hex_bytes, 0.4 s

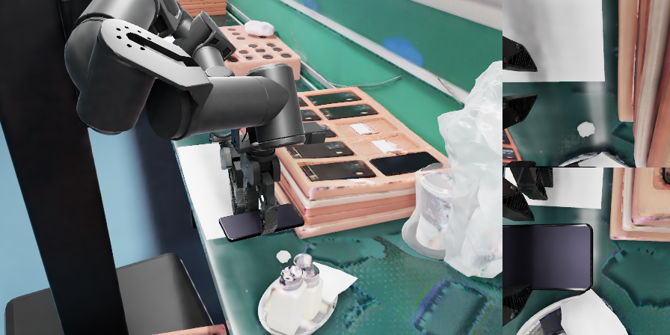R 17 579 756, 0 100 1, 34 1 -94, 75. L -24 637 858, 12 85 -52, 21 -53 -82, 30. Camera 674, 0 51 86, 100 0 0

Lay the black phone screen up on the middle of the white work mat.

80080080080080080075A7D86505348B381B7FBB90
